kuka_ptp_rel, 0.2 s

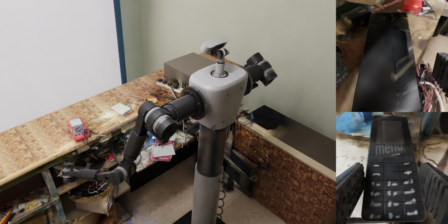R joints -57 64 -3 -92 -21 59 93, 442 -228 35, 75 16 -64, 21 -98 0, 48. L joints -100 -70 71 -57 -76 76 104, 515 552 51, 47 -71 -53, -85 -52 -5, 80. Camera -866 1068 1458, 63 -53 -56, -64 -77 0

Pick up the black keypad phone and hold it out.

R: PTP_REL {A1 -0.05, A2 -2.53, A3 -1.60, A4 -5.41, A5 -0.49, A6 2.46, A7 -0.52}
R: GRIP(4.6)
L: PTP_REL {A1 5.21, A2 -0.04, A3 -2.61, A4 -8.40, A5 -0.41, A6 2.37, A7 -3.43}
